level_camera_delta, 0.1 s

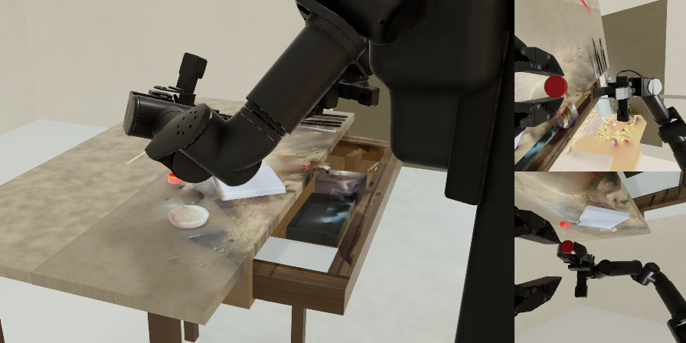R 81 390 1390, -71 0 -71, 0 -100 0, 52. L -30 423 1310, 69 32 65, 68 2 -73, 33. Camera 542, 0 38 92, 100 -1 0

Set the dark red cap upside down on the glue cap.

R511493516501501500501 L474505490489502515488
